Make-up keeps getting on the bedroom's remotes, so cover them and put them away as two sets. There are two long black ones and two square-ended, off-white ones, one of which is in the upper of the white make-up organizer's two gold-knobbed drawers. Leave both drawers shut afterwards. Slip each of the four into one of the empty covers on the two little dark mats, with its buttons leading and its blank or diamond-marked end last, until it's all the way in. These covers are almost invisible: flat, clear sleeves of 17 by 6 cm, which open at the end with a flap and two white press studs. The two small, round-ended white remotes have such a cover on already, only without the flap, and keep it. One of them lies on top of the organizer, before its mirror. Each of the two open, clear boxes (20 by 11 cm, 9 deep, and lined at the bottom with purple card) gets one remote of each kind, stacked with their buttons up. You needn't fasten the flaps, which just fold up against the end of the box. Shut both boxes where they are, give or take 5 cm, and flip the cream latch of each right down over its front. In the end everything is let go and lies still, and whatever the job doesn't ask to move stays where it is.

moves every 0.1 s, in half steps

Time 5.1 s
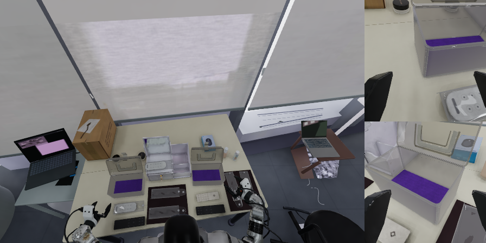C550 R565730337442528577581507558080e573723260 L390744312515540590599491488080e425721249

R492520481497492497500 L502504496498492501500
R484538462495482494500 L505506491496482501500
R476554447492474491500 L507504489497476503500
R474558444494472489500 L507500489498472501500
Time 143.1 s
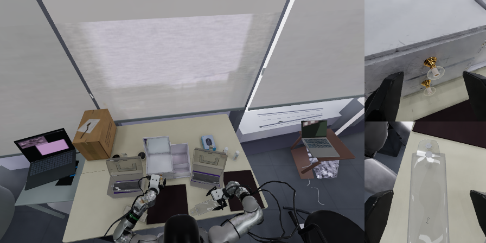C550 R536751312431568476467499594076e573693289 L466747348522547585597499475058e429725273

R485520494 L495498473
R473540489 L490498444
R472558485497500497500 L496496420496512501500
R477560482 L506488417493524501500
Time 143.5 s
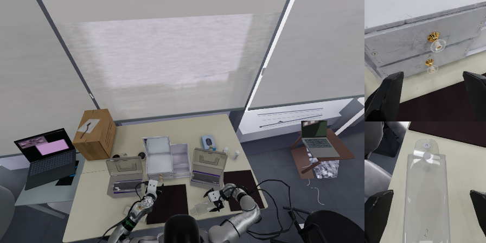C550 R532757311430568477467499594076e572696291 L462747339521549584597502474058e425722267

R487550487 L511484431492524499500
R496544493 L520488442487530500500
R501540494 L523492450484536503500
R502528496500498500491 L517502452479542509500
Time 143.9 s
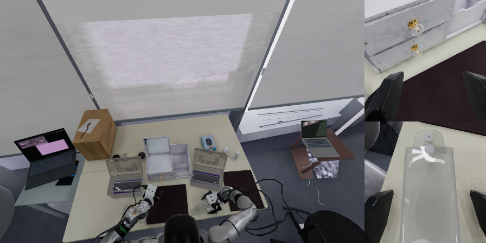C550 R530764311431568476467500595074e570700293 L464744330535555576590503457058e421713261

R502514496500498500491 L514508454476542509500
R502506496500500500467 L507510458478542511500
R501504494499500498471 L496512461478540511500
R501504494499498498483 L483514464480540514500
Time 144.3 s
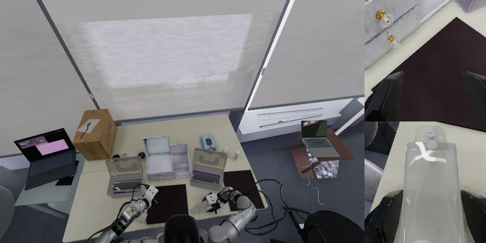C550 R531765311431568477468499595056e570701293 L465744323548566558576502435058e419704261

R502504493499498498484 L475516464482540515500
R501504494499498498485 L463518465484540516500
R501504494497500500485 L456514469487540516500
R502504496 L446514472487540516500
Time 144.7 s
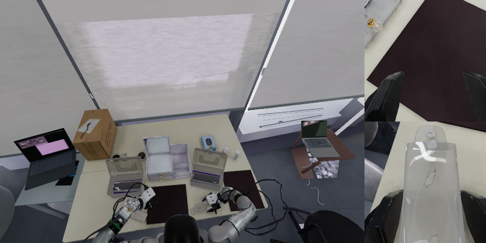C550 R531765311431568477468499595056e570701293 L459746317554575539557501418058e419697260

R502502496 L440512475490542516500
R501502494 L434514474491542518505
R502502496 L430518472491542518505
L429518474491540518500
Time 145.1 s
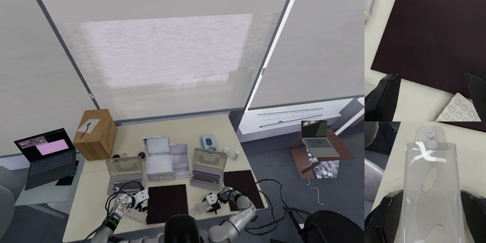C550 R531765311431568477468499595056e570701293 L450747314555580522533504406062e419696260

L429518474491540518500
L426520470490542519500
L424520472490542519500
L422520471490540519500
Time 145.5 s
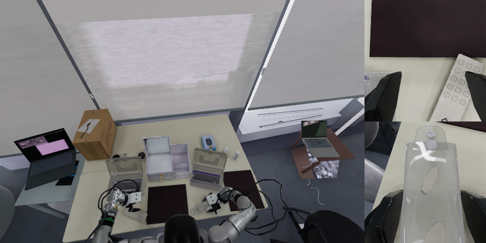C550 R531765311431568477468499595056e570701293 L439748312551586508506505400062e419701263

L424518472491538518500
L444516476492526512500
L452514477493522511500
L458512478492522509500e502484522
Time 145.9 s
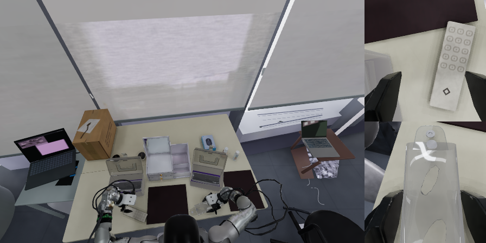C550 R531765311431568477468499595056e570702293 L430749310545589499487505401062e420704266

L459512479494522508500
L467516476491516505500
L473522471489512506500
L477520475491510505500
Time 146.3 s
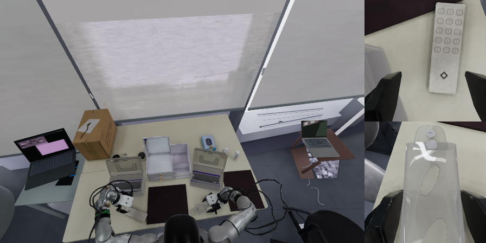C550 R531765311431568477467499595056e570702293 L425750309540591493475504403062e420701270

L479516478494512505500
L481516480495512504500
L482518478495512504500
L486514483495508504500
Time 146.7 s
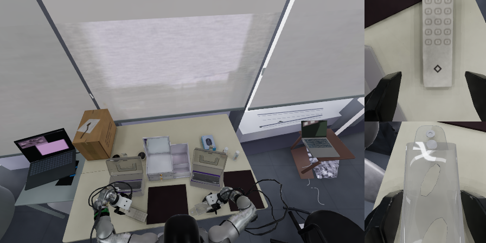C550 R531765311431568477467499595056e570702293 L422751307537592490466503406062e421701272

L490510488497504503500
L494506489
L494506492
L495506491494498499500
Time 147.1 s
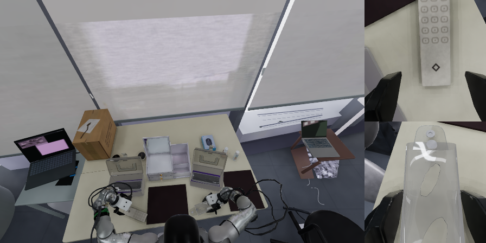C550 R531765311431568477467499595056e570702293 L422752306536593489464503407062e421701272

L494506492494496499500
L498504494
L499502496
hold
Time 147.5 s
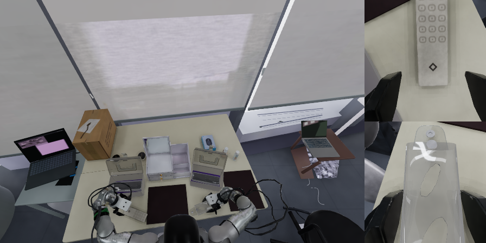C550 R531765310431568477467499595056e570702293 L421752306537592488465502406062e421701273

hold
hold
hold
hold
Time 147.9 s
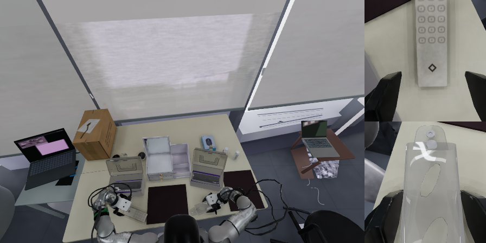C550 R531765310431568477467499595056e570702293 L421752306537592488466501406062e421701272

hold
L497522500502498509500
L494542499504496515500
L495542497503498516500
L497538497502500512500
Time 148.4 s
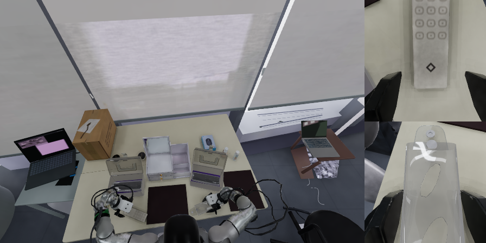C550 R531765310431568477467499595056e570702293 L421758305531595490468501405062e420701271

L499534498502500509500
L499534498501500507500
L500528500
L500524500
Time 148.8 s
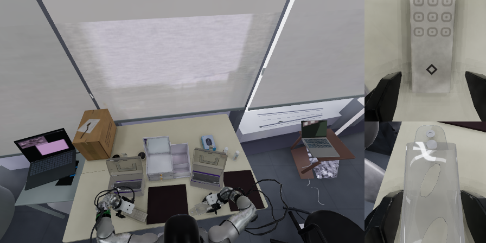C550 R531765310431568477467499595056e570702293 L420763305528596491468500405062e420702271

L500516497
L500516497
L500516497
L500520497
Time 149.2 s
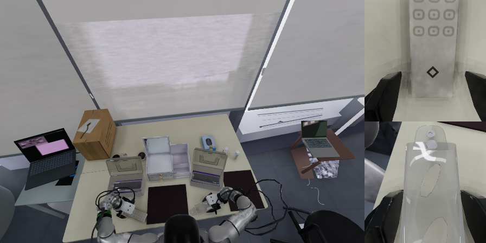C550 R531765310431568477467499595056e570702293 L420765305527596491468500405062e421704272

L500518497
L500512497501502502492
L500508497500502503492
L500504497498502501494
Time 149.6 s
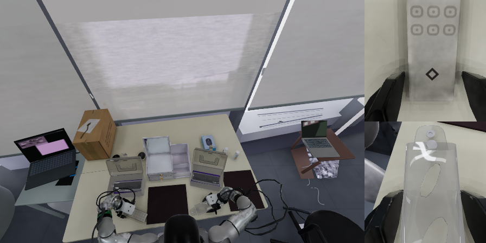C550 R531765310431568477467499595056e570702293 L420767305527596492468500405055e421704272

hold
hold
hold
L503502500500502500473
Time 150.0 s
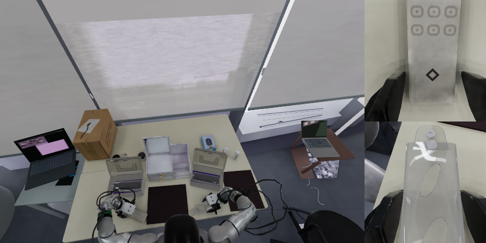C550 R531765310431568477467499595056e570702293 L420767305527596491468500405049e421705272

L503500500500502500473
L500500500500502500484
L500500500500500500484
L500500500500500500484
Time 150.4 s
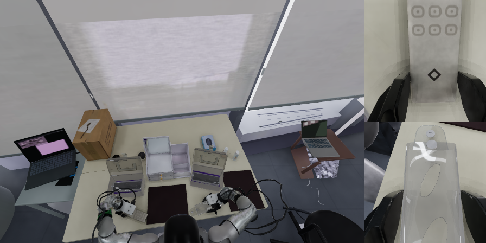C550 R531765310431568477467499595056e570701293 L420767305527596491468500405044e421704272

hold
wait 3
R490490501 L501478502
R483478501500504500490 L503454500
R459472503501510502490 L522436508503488500490
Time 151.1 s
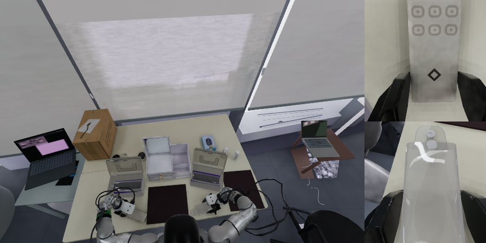C550 R530765309432569476469503595056e571700293 L420762305526596491469499405044e420702270

R436470511505514503490 L541434515504478502490
R421474514507514505490 L562458518503470503490
R421480514507514505490 L573484520501466504490
R421484514507516505490 L580500514501464507490
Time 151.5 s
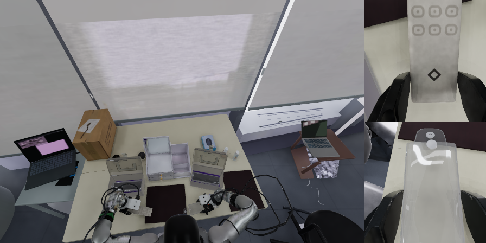C550 R519763309431570482477502597056e570697294 L429756306524597495486498401044e420695267

R415484516505518506490 L579500510502462509490
R420486517507516505490 L582500505499468508490
R422486518508516506490 L582502502498472507490
R440486519508512506490e487512513 L564502502498480504490
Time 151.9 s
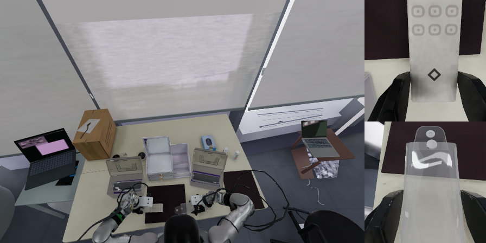C550 R508764310430570489486502599055e567698297 L444757307520598497504496400044e420696268

R443496519508512506490e483522514 L531500500498488504490
R440508521508512506490 L508498504
R454506517507508505490 L522498508
R479500515504506502490 L539498509
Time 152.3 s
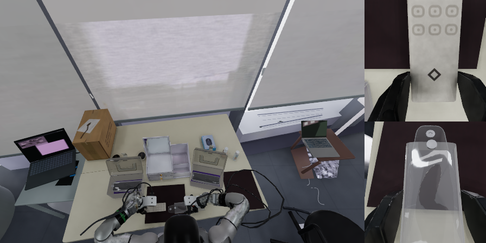C550 R500765311427567492490500600055e564702300 L448757307519598497508495400044e420698271

R495498512 L532498507
R496498511 L526502507
R496496511 L526504507
R496496511 L532504507
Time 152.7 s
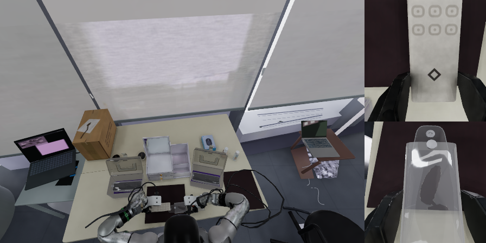C550 R500765311427567493490501600055e564702300 L454758307519598496508495400044e421701275

R496498511 L517502504
R497498513 L509506505
R497496513 L505512506
R496496511 L507516505
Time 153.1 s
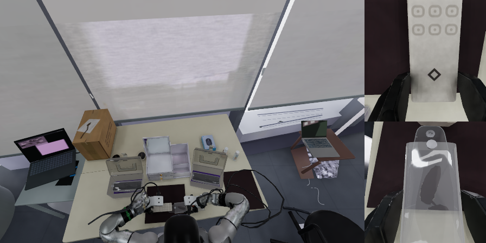C550 R500765311427567493490501600055e564702300 L455759307519598496508495400044e422703276

R496496511 L504516505
R496498511 L504516505
R497498513 L504514505
R496496511 L504510505
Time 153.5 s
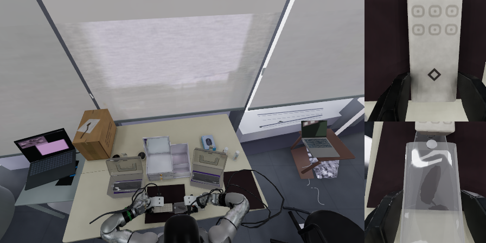C550 R500765311427567493490501600055e564702300 L456762307519598496508495400044e422704277

R496496511 L502504506
R496498511 L501502504
R497498513 L503500503
R497498513 L503500503
R496496511 L503500503
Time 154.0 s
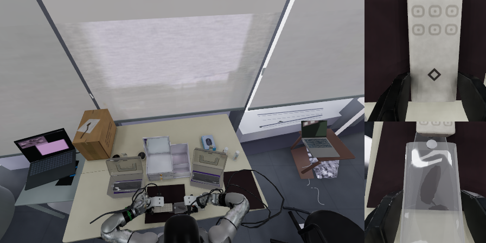C550 R500765311427567493490501600055e564702300 L456763308518598497508495400044e422705277

R496496511 L503500503
R496498511
R497498513
R496496511
R496496511
R496498511
R497498513
R496496511 L500504497502500499490
